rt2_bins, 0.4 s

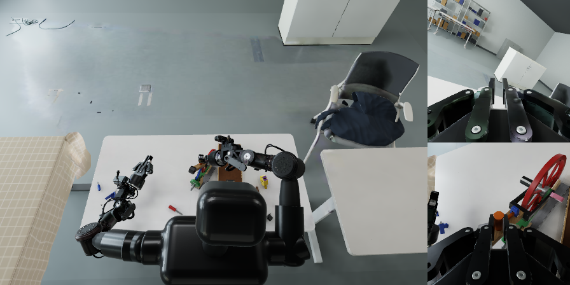R 433 56 219, 32 53 -79, 10 -84 -53, 15. L 469 334 171, 95 -31 0, -27 -83 50, 13. Camera -134 13 1267, 54 -1 -84, 1 -100 2

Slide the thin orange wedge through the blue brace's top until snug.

0 134 125 121 128 128 128 255 128 128 128 128 128 128 216
